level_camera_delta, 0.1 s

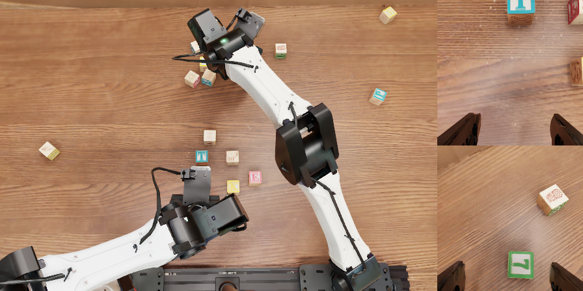R 70 794 536, 35 72 60, 85 2 -53, 61. L -42 815 155, -1 87 49, 100 2 0, 48. Camera 895, 1 94 33, 100 -1 0

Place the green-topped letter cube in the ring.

R509514499499503497501 L500500500500500500501
